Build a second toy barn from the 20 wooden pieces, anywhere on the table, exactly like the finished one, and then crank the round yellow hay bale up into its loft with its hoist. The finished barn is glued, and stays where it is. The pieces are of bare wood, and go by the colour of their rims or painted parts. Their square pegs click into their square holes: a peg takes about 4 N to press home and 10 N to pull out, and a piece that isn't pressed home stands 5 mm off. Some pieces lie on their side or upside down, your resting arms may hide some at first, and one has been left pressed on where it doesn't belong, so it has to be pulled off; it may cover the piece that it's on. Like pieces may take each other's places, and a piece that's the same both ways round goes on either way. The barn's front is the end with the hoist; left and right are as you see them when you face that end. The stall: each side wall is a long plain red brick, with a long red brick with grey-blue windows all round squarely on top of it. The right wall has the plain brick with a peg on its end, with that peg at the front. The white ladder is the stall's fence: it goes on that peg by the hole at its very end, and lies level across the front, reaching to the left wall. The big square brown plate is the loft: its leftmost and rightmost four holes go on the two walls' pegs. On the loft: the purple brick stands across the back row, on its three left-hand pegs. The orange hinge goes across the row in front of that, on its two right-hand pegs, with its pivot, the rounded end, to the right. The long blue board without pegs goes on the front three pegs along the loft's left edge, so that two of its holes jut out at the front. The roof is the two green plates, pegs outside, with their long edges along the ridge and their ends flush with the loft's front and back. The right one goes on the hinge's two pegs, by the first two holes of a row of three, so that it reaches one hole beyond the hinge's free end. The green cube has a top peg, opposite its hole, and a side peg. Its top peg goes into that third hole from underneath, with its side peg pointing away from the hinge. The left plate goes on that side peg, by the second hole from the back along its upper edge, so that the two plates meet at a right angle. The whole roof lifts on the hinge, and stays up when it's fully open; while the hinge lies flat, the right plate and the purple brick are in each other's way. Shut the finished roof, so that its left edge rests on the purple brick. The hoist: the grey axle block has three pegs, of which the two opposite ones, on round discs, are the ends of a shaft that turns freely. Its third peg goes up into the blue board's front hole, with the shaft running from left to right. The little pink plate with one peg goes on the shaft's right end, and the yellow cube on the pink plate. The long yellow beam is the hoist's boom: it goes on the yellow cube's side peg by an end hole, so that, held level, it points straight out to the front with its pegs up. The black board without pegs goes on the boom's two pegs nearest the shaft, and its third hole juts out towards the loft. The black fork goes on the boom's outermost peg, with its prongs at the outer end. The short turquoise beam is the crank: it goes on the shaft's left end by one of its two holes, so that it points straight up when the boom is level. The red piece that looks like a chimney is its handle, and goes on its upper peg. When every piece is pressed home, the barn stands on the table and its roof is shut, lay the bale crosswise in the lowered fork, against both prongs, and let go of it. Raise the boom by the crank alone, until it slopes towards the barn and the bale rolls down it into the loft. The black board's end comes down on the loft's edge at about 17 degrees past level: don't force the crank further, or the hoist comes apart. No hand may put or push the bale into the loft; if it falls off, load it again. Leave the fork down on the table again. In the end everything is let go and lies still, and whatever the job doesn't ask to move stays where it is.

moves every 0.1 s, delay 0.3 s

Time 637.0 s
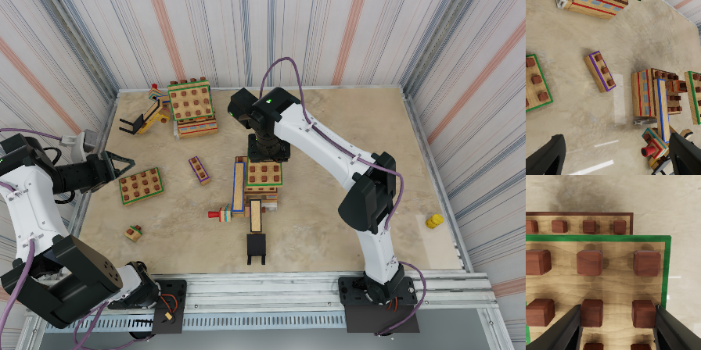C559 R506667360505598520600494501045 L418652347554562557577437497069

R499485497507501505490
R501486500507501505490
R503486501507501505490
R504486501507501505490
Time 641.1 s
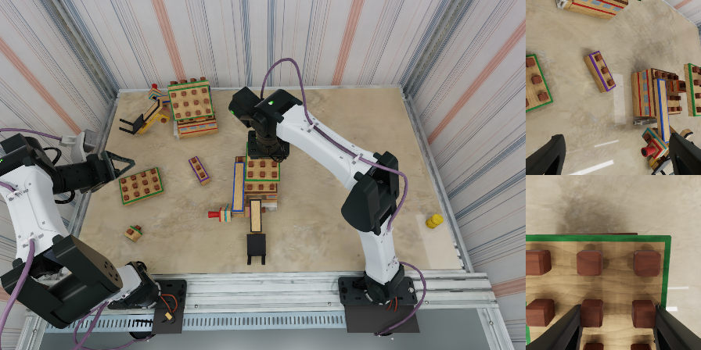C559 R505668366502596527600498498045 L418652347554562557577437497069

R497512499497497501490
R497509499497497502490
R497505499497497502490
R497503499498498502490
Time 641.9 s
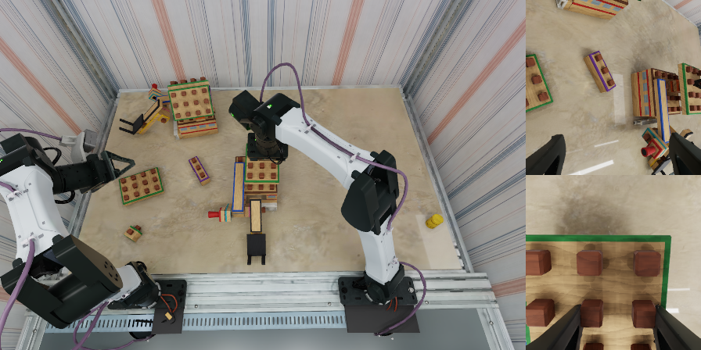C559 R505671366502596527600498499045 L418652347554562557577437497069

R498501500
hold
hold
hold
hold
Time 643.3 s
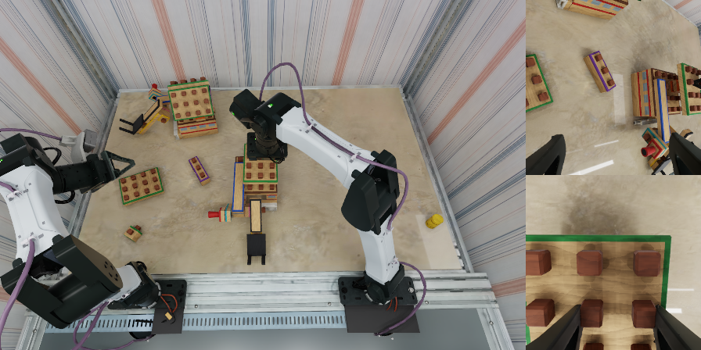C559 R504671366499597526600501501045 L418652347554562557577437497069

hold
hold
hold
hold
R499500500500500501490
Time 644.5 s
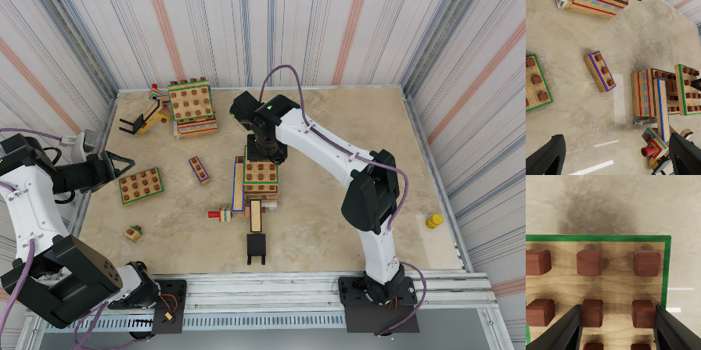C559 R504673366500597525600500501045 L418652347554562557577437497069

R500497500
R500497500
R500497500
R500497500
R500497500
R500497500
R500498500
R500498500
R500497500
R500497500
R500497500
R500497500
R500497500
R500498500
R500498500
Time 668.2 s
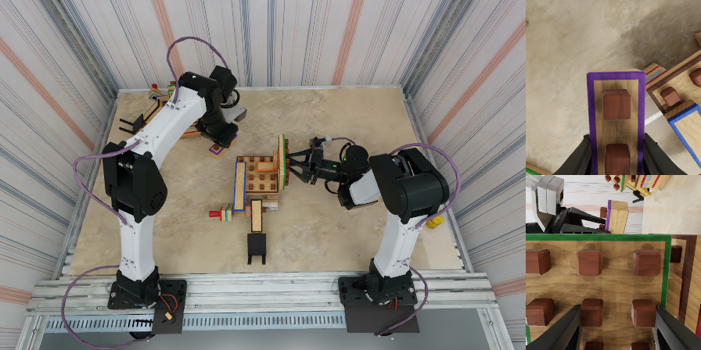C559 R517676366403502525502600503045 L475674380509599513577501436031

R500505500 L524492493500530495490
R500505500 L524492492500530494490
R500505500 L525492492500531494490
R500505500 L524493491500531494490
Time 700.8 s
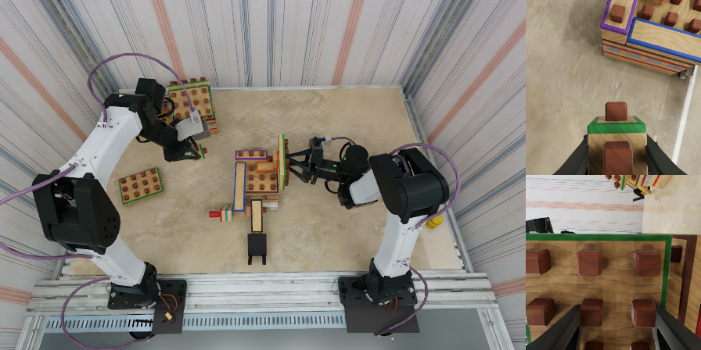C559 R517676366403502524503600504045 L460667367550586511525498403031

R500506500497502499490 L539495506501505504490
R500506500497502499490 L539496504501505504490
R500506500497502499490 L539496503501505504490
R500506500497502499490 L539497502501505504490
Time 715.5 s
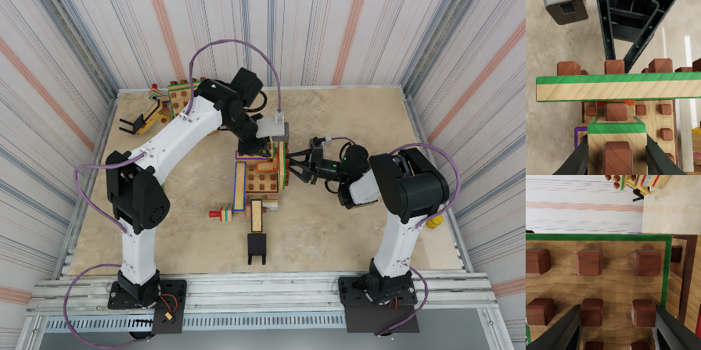C559 R517676366403502524503600503045 L506664366550586502498503400031

R500505500497502499490 L500503500
R500505500497502499490 L500503500
R500506500497502499490 L500503500
R500505500497502499490 L500503500
R500505500497502499490 L500503500
R500505500497502499490 L500503500
R500505500497502499490 L500503500
R500505500497502499490 L500503500
R500505500497502499490 L500503500
R500506500497502499490 L500503500
R500505500497502499490 L497502501
R500505500497502499490 L494502501
R500505500497502499490 L494502501
R500505500497502499490 L496503500
R500505500497502499490 L496503501
R500506500497502499490 L496503501
R500505500497502499490 L495503500
R500505500497502499490 L495503500
R500505500497502499490 L495503500
R500506500497502499490 L496502501
R500505500497502499490 L497501501
R500505500497502499490 L498500501
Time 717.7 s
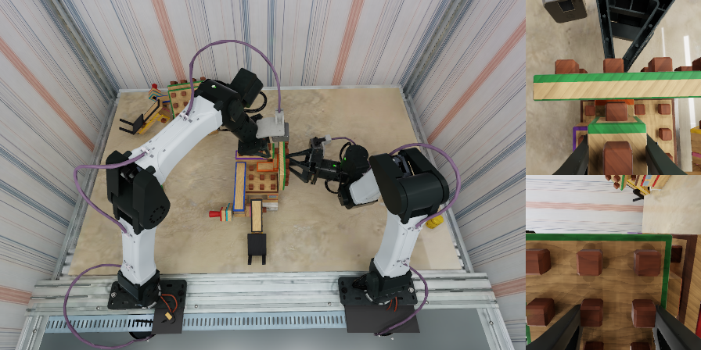C559 R517676366403502524503600503045 L506664365550587501498502400031

R500506500497502499490
R500505500497502499490
R500505500497502499490 L501498499
R500505500497502499490 L501498499
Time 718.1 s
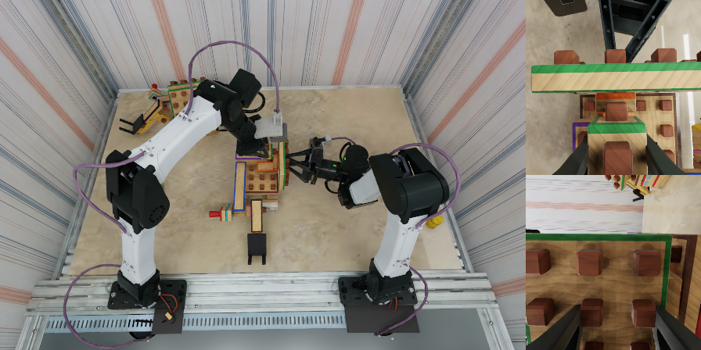C559 R517676366403502524503600503045 L505665366549587501498502400031

R500505500497502499490 L501498499
R500505500497502499490
R500506500497502499490
R500505500497502499490
R500505500497502499490
R500505500497502499490
R500505500497502499490
R500506500497502499490 L503498499
R500505500497502499490 L506498499500500498490
R500505500497502499490 L507498499
R500505500497502499490 L508498499
R500505500497502499490 L507498499
R500506500497502499490 L507498499
R500505500497502499490 L506498500
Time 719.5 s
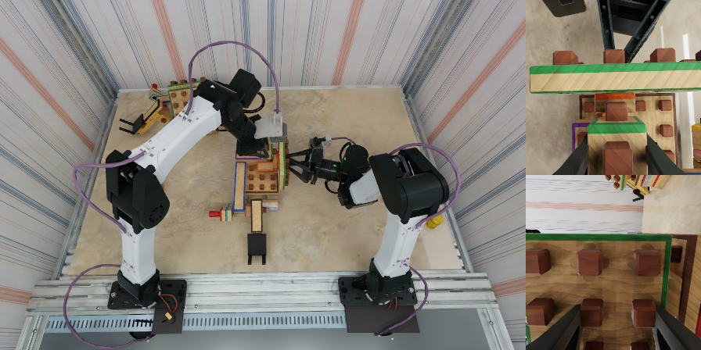C559 R517676366403502524503600504045 L505665366550587500497502400031

R500505500497502499490 L506498500
R500505500497502499490 L506498500
R500505500497502499490 L506498500
R500505500497502499490 L505498501
R500505500497502499490 L505498501
R500505500497502499490 L505498501
R500505500497502499490 L504499502
R500505500497502499490 L503499503
R500506500497502499490 L502499504
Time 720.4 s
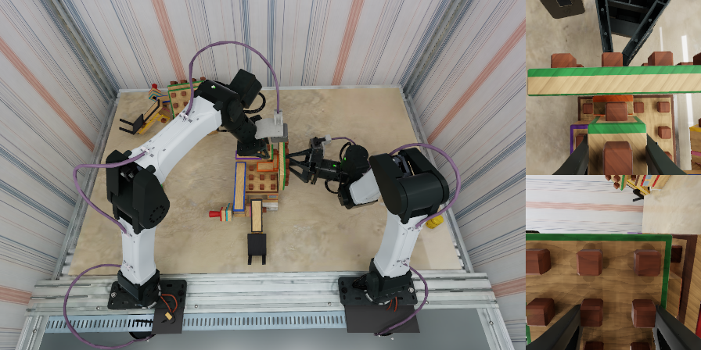C559 R517676366403502524503600504045 L506665365550587500498501400031

R500506500497502499490 L501499503
R500506500497502499490 L501499503
R500505500497502499490 L501500502
R500505500497502499490
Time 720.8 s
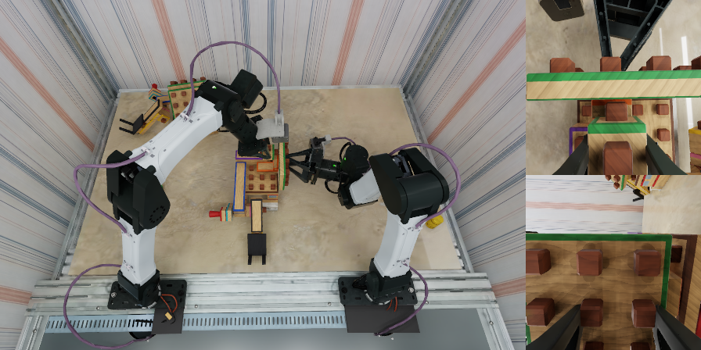C559 R517676366403502524503600504045 L506665365551586500498502400031

R500506500497502499490
R500505500497502499490
R500506500497502499490
R500506500497502499490 L499503500500501501490
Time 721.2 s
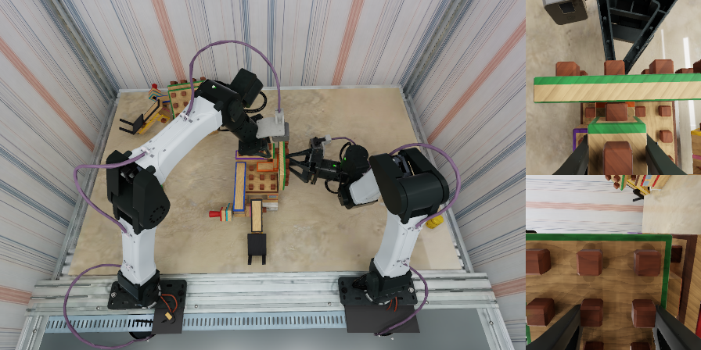C559 R517676366403502524503600504045 L507664366551586501498502400031

R500506500497502499490 L499504500
R500505500497502499490 L499503500
R500506500497502499490 L499502500
R500505500497502499490 L499502500
R500505500497502499490 L499502500
R500505500497502499490 L499502500
R500505500497502499490 L499502500
R500505500497502499490 L499502500
R500505500497502499490 L499502500
R500505500497502499490 L499502500
R500506500497502499490 L499502500
R500505500497502499490 L499502500
R500505500497502499490 L499502500
R500505500497502499490
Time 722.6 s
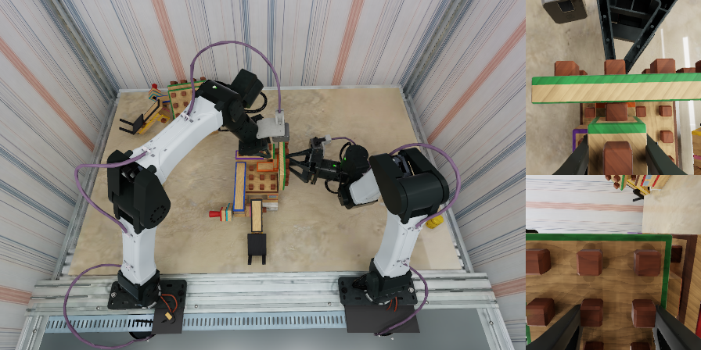C559 R517676366403502524503600504045 L507665366551586501497502400031

R500505500497502499490
R500505500497502499490
R500505500497502499490 L501501499
R500506500497502499490 L502502499499499501490
R500505500497502499490 L501502499
R500505500497502499490
R500505500497502499490
R500505500497502499490
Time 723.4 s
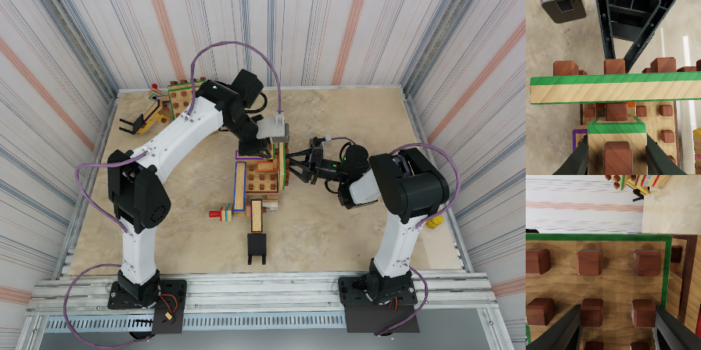C559 R517676366403502524503600504045 L507666366550586500497502400031

R500505500497502499490
R500505500497502499490
R500505500497502499490
R500505500497502499490
R500505500497502499490 L501500499
R500505500497502499490 L502500499
R500506500497502499490
R500505500497502499490
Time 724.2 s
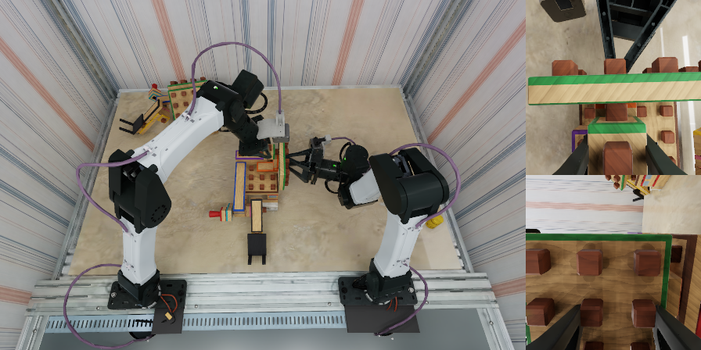C559 R517676366403502524503600503045 L507666366550586500497502400031

R500505500497502499490
R500505500497502499490
R500505500497502499490
R500505500497502499490
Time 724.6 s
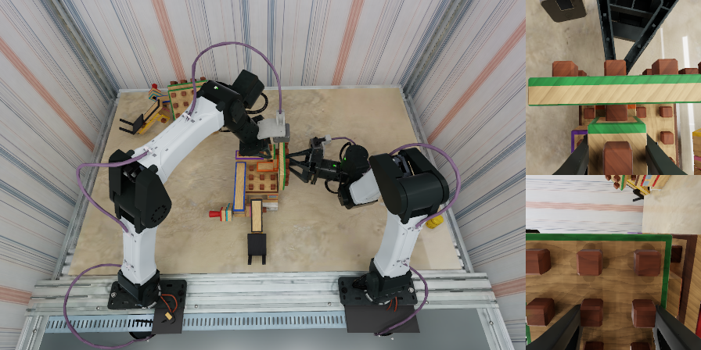C559 R517676366403502524503600504045 L507666366550587501498502400031

R500505500497502499490
R500505500497502499490
R500506500497502499490
R499506496499499499490 L506498499500501498490
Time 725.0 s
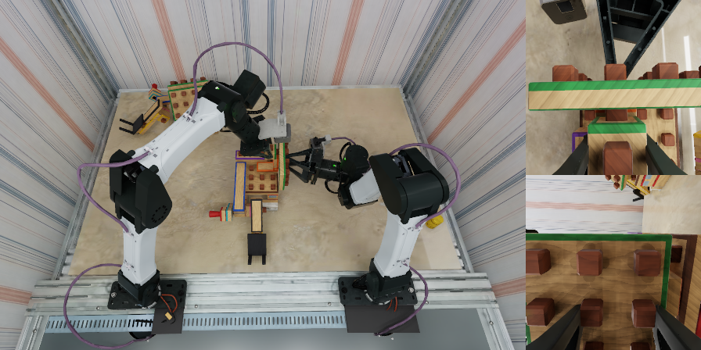C559 R517676366403502524503600504045 L508666366550587501498503400031

R497505493500495498490 L513496498501503496490
R495506490500494498490 L521492497502504492490
R492506488500493498490 L527488497502506490490
R490505485501492498490 L535484495503507487490
R488505483501490498490 L541481494504509484490
R485505480501489498490 L547476492505511480490
R482505477501487498490 L556471490506513477490
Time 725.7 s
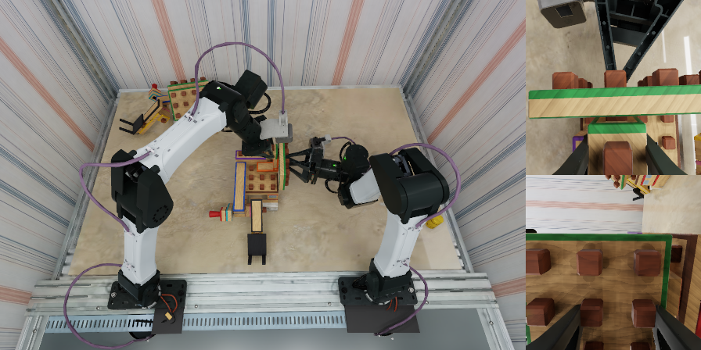C559 R517676366403502523503600504045 L509666366550586501497503400031

R482505477501487498490 L555471491506513477490
R483505477501487498490 L555471491506513477490
R483505477501488498490 L554471491506513477490
R483505477501488498490 L554471491506513477490
R483505477501488498490 L554471491506513477490
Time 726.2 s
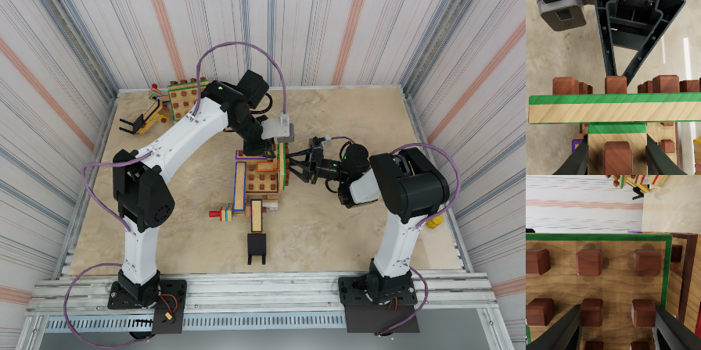C559 R517676366403502522503600503045 L509666366550586501498502400031

R483505477501488498490 L554471491506513477490
R486505481501490498490 L545477493505511481490
R489505484501492498490 L536482496504508485490
R492505488501494499490 L527487497503506489490
R495505491501496499490 L519492498502504493490
R495505491501496499490 L518492498502504493490
R497505493500497499490 L512495499502503496490
R499505495500498499490 L507497499501502498490
R500505496500499499490 L503499499501501499490
R501505497 L500501500500500501490
R503505498500500499490 L497502500
R504505499 L494502500500499502490
R505505498 L492503500
R504505498 L492503500
R504505498 L492503500
R504505498 L492504500500499503490
R504505498 L492504499
R504505498 L493503499
R503505497 L496503498500500502490
R501505497 L500501499
R501505497
R501505497
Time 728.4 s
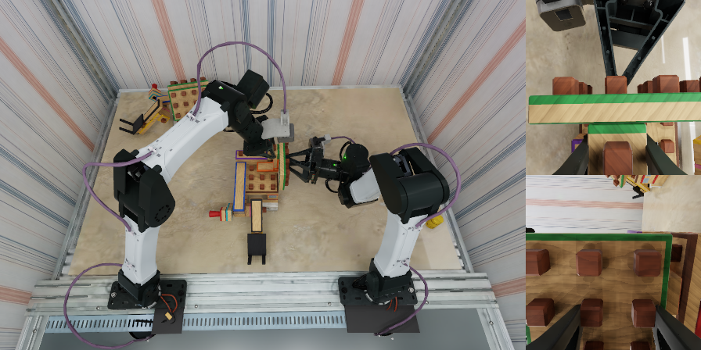C559 R517676366402502522503600503045 L509666366550586501498502400031

R501505497
R501505497
R501505497
R501505497
R501505497
R501505497
R501505497
R501505497
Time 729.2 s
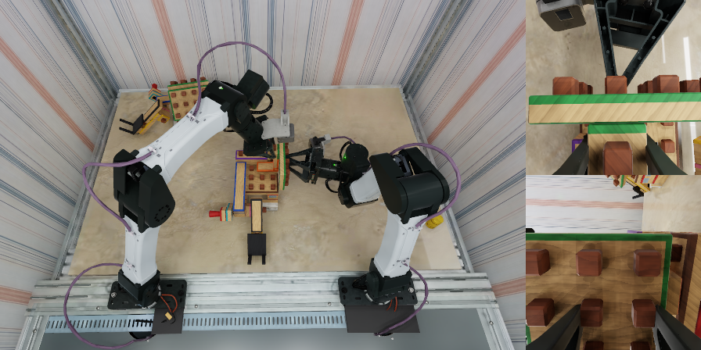C559 R517676366402502522503600503045 L509666366550587501498503400031

R501505497
R501505497500499498490
R501505497500498498490
R501505497500498498514 L500501499500500499514
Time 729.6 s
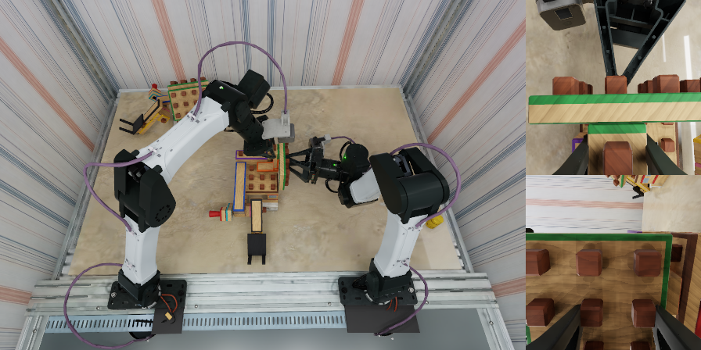C559 R517676366402502522503600503045 L509666366549587501498502400031

R501505497501498499513 L500501500500500499513
R501505497501498499512 L500501500500500499512
L502500499
L503500499
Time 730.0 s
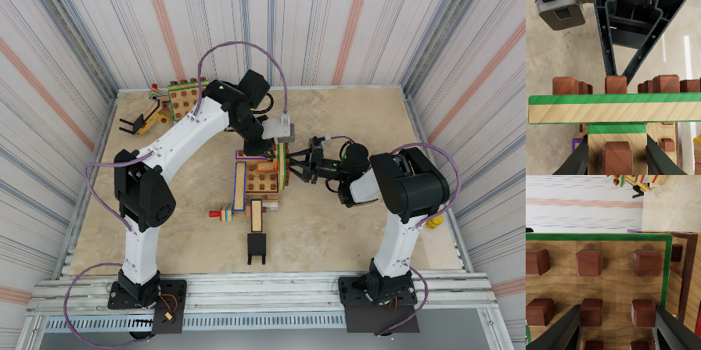C559 R517677365402503519504600504057 L509666366548588501498503400042

L502500499
R509498498 L495489496499501499500
R518498495499500500500 L488477495499501500500
R523499495 L485470497
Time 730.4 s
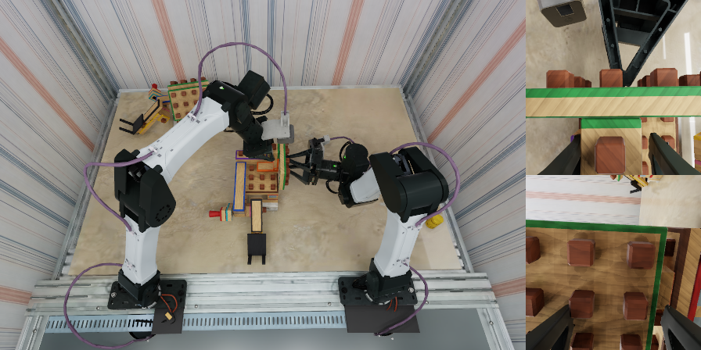C559 R517677365402503519504600505057 L509667365548588501498502400042

R524500498499502499500 L484464500501501498500
R521502503499504498500 L483472502
R517502507500506496500 L484480505501501498500
R518504513501508494500 L483487508
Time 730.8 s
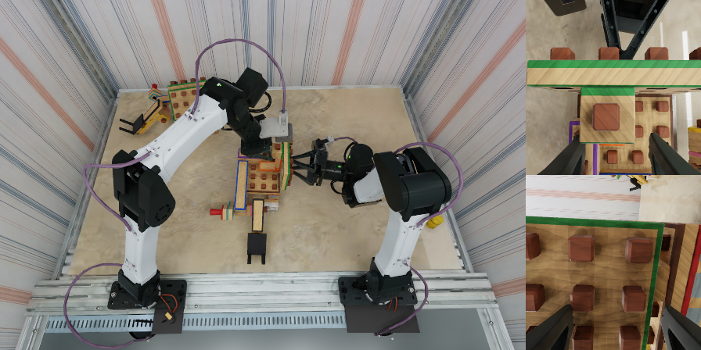C559 R522678364402503518504600505057 L506662365547588501498501400043

R521508520501511492500 L482490511502501497500
R529512527502513488500 L478494515503500497500
R536515533502515485500 L474497518503500497500
R543516535502518483512 L468502519502500497520
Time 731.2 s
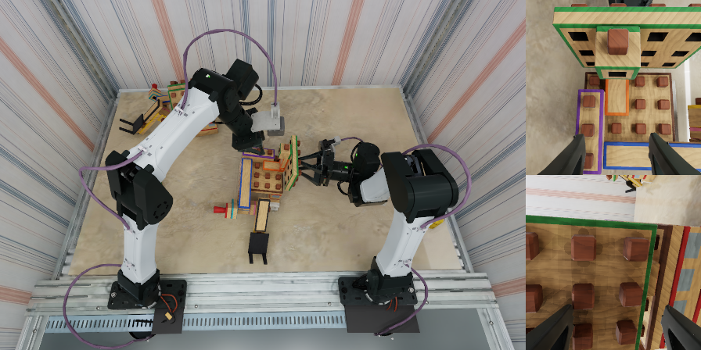C559 R526679364402506518507599508057 L501660367546589501499501400043

R546517532502518481512 L464504519502500497520
R543513525503516480507 L465503517502500497511
R539501515507510480500 L466502516503500496500
R538492508509507480500 L467501515504500496500
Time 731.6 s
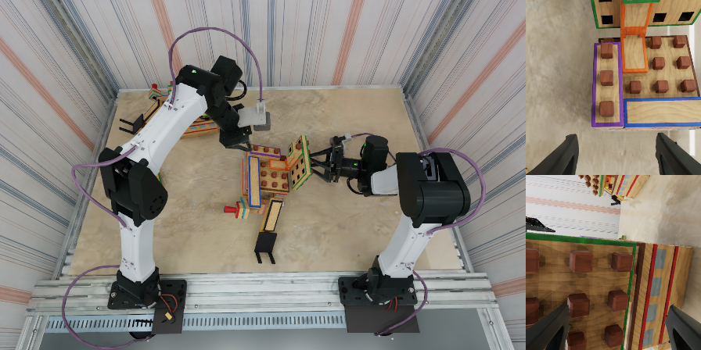C559 R538685371406517529520598507068 L490663373544590502503501400062

R540489504509505480500 L465501515505500496500
R529489502507504484500 L477494512506501495500
R528486494507501484500 L477492511507501495500
R529482487506500484500 L475492510507501495500
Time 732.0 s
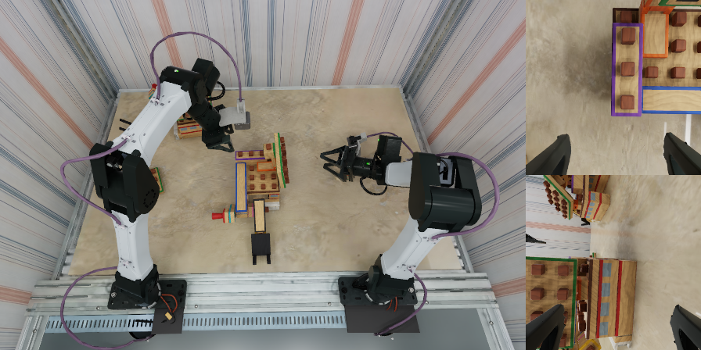C559 R550688374412530536535593508069 L477669377542591501507498400062

R537476485508499482500 L466495510506499495500
R529478489507500485500 L474489509507499495500
R523476482506498486500 L473488508508499495500
R520474474504496487500 L473488506508500495500
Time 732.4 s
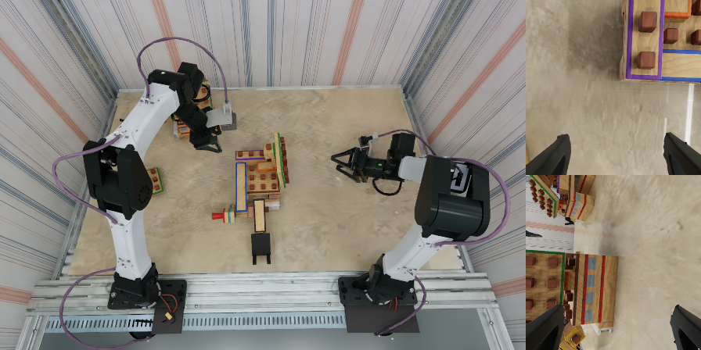C559 R559686371416539538546588510069 L467674380541591501510496401062

R523467470505495487500 L467491505507500495500
R520471478505497489500 L474489506507500495500
R514471474504496490500 L473490504507500495500
R510470469503495491500 L473492502507500495500
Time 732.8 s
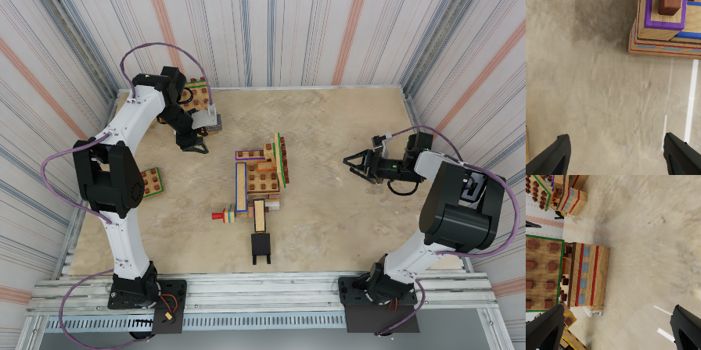C559 R566681366419545538553583514069 L456677381541591503513497401062

R513463467504495490500 L466495500507499495500
R511468474504496491500 L473490502507499496500
R508471479504497492500 L473490501508499496500
R506475482504498493500 L473490500508500496500
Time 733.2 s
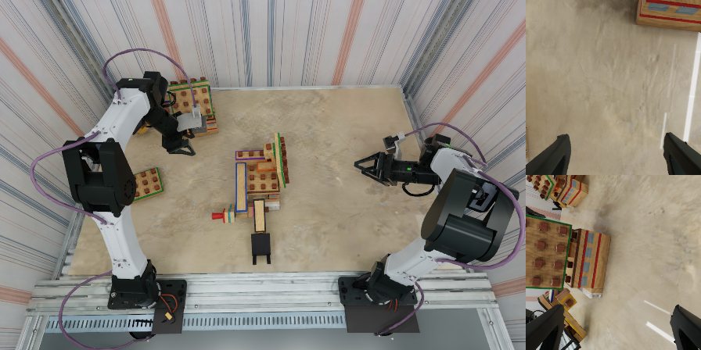C559 R571675359421548537557580519069 L446681381542591503517496402062

R510472484505499492500 L466494496507499496500
R508475488505500493500 L473491499508499496500
R504480490503499494500 L474492497508499497500
R500487492501499495500 L474492495508500496500
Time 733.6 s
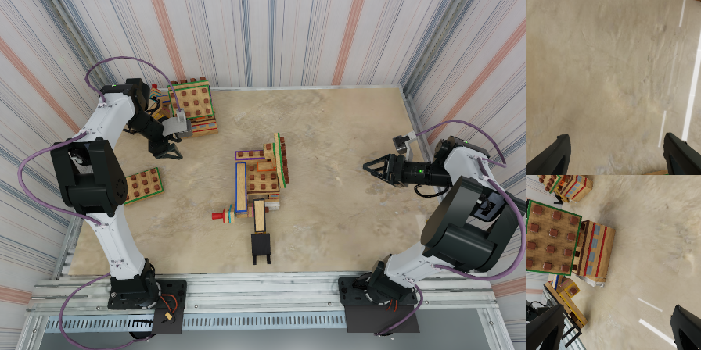C559 R574669354422549538559577523069 L435684380543590505520495402062

R501488494500500495500 L468494493508499496500
R502489495501500495500 L474491496508499497500
R502489496501500495500 L475492493508499497500
R501490496501500496500 L475493491508499497500
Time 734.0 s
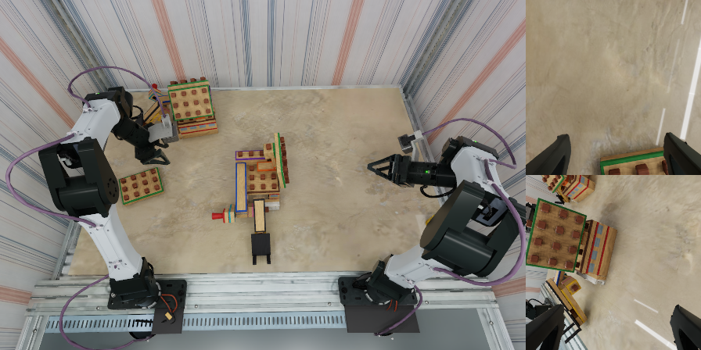C559 R574667353422549538560576524069 L425687377543590506524495403062

R501494497 L470495487508498496500
R501498498 L474493492508498497500
L479492493508498497500
L485490494508499497500
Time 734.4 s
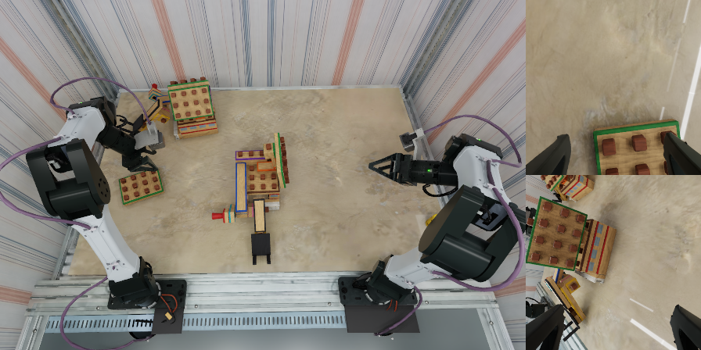C559 R575664352424552539563573526069 L415690372544589508528495404062

L487491492507499497500
L485490493507498498500
L488489495507499498500
L492488497507499498500
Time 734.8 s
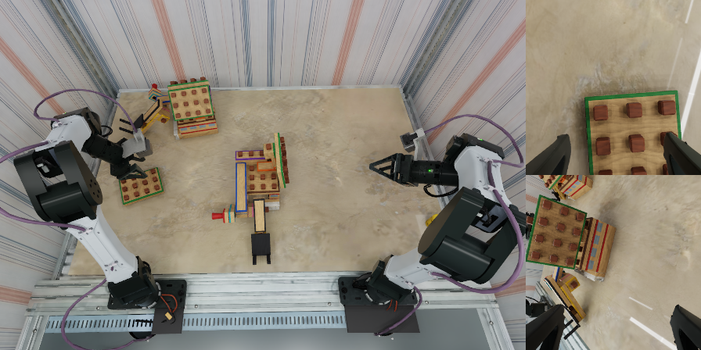C559 R575664352424553538563573525069 L408693369545589510531494405062

L494487498507499498500
L495487497507499498500
L495487498506498498500
L494487498506498498500
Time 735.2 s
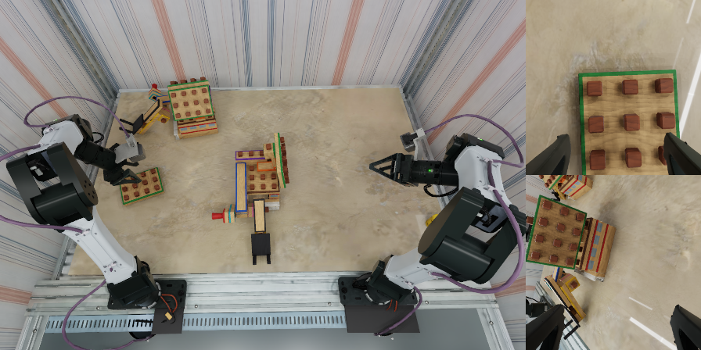C559 R575664352424553538563573525069 L405694366545588511533495406062

L495487498506498498500
L497487499506499498500
L499486501506500498500
L501485503506500498500
